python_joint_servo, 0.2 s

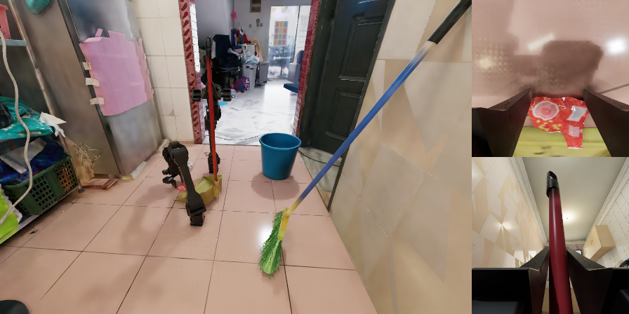R joints 106 75 87 39 7 -8, -74 72 666, -6 63 77, 99 11 -1, 16. L joints -54 124 91 -66 5 -30, 205 -57 13, -16 7 -98, -41 -91 0, 64. Camera -251 963 782, 6 -88 -47, -100 -7 0
right.servo_j([1.854, 1.306, 1.518, 0.681, 0.118, -0.133])
right.gripper.move(0.016)
left.servo_j([-0.939, 2.163, 1.586, -1.146, 0.084, -0.515])
left.gripper.move(0.064)

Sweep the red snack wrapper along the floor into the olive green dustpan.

right.gripper.move(0.000)
left.servo_j([-0.957, 2.120, 1.519, -1.120, 0.089, -0.534])
left.gripper.move(0.065)
